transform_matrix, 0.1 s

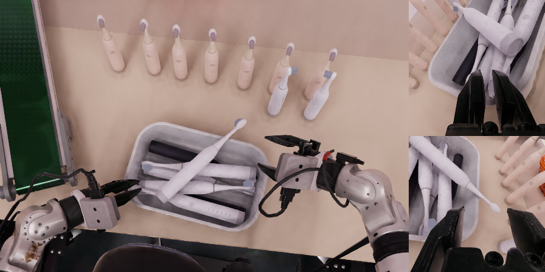R 297 -105 139, 29 84 -46, 90 -7 43, 41. L 212 108 78, 57 -73 -37, -79 -37 -48, 8. Camera 71 -41 972, 27 5 -96, 18 -98 0
right matrix: -0.331 0.898 0.291 0.297 0.541 -0.072 0.838 -0.105 0.773 0.434 -0.462 0.139; gripper: 0.041
left matrix: -0.216 -0.794 0.569 0.212 -0.571 -0.370 -0.733 0.108 0.792 -0.483 -0.373 0.078; gripper: 0.008

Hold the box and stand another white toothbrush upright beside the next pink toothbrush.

right matrix: -0.456 0.873 0.172 0.284 0.546 0.121 0.829 -0.084 0.703 0.472 -0.532 0.141; gripper: 0.042
left matrix: -0.191 -0.808 0.557 0.209 -0.584 -0.363 -0.726 0.110 0.789 -0.464 -0.403 0.072; gripper: 0.009
